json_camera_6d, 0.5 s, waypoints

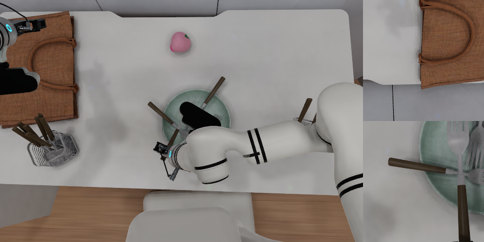R -44 90 786, -28 10 95, 85 48 20, 13. L -363 -227 662, -16 -42 89, -99 10 -13, 61. Camera 889, -6 -18 -98
{"right": {"position": [-0.044, 0.090, 0.786], "rotation": [0.441, -0.870, 0.222, 0.852, 0.484, 0.200], "gripper": 0.013}, "left": {"position": [-0.363, -0.227, 0.662], "rotation": [0.035, 0.900, 0.434, -0.987, 0.099, -0.126], "gripper": 0.061}}

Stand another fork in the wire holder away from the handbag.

{"right": {"position": [-0.031, 0.070, 0.750], "rotation": [0.557, -0.775, 0.299, 0.761, 0.621, 0.190], "gripper": 0.010}, "left": {"position": [-0.363, -0.227, 0.662], "rotation": [0.036, 0.900, 0.434, -0.987, 0.100, -0.126], "gripper": 0.062}}
